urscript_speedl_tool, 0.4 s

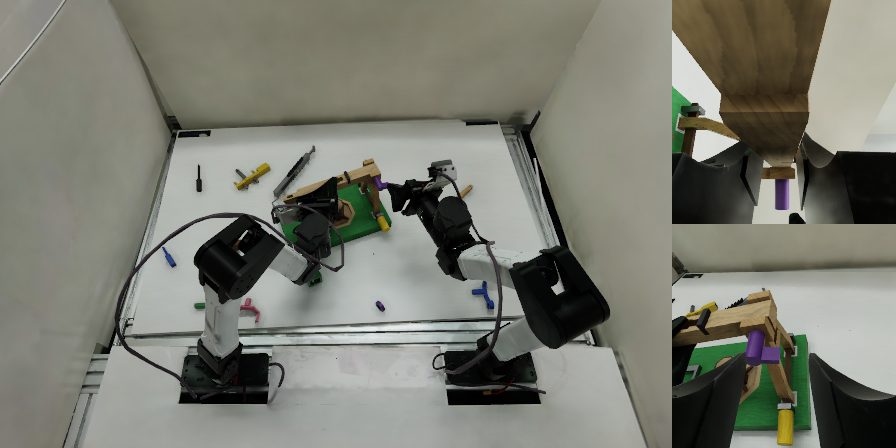R 135 761 584, -39 -2 92, 88 27 38, 50. L -36 797 612, -4 -2 100, -2 -100 -2, 24. Camera 964, -2 85 53, 100 3 0

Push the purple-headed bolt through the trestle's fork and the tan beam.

speedl(in_tool([0.015, -0.038, 0.010, -0.14, 0.05, -0.41]), a=5) # right
rq_move(111) # right
speedl(in_tool([0.000, 0.000, 0.000, 0.00, 0.00, 0.00]), a=5) # left
rq_move(255) # left
